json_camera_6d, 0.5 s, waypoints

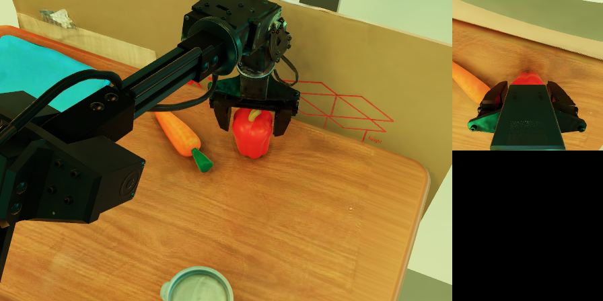R 30 -34 674, 1 55 83, 99 11 -8, 55. Camera 588, 0 -56 -83
{"arm": {"position": [0.030, -0.034, 0.674], "rotation": [0.139, -0.825, 0.548, 0.990, 0.110, -0.085], "gripper": 0.055}}

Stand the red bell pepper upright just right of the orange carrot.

{"arm": {"position": [0.029, -0.052, 0.644], "rotation": [0.139, -0.824, 0.549, 0.990, 0.110, -0.084], "gripper": 0.056}}
